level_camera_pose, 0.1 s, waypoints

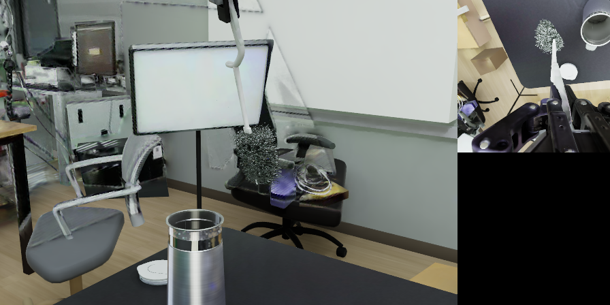R 1 -12 714, 11 92 38, -82 30 -49, 12. Camera 513, 0 25 97, 100 0 0
R500497428511592538418530451012

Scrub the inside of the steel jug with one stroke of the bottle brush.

R502497429535579551429558460000
